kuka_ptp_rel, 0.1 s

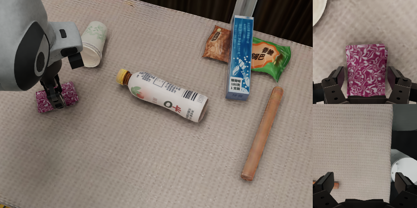R joints 1 -40 1 -155 0 113 45, 325 -245 290, -2 -1 -100, -100 -2 2, 85. L joints 10 16 5 -144 -5 161 22, 446 382 28, 1 0 -100, -73 -69 -1, 61. Camera 151 7 751, 43 18 -88, 40 -92 0

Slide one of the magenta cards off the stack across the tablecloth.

L: PTP_REL {A1 0.04, A2 0.23, A3 -0.05, A4 0.03, A5 -0.08, A6 0.21, A7 0.04}
L: GRIP(70.4)
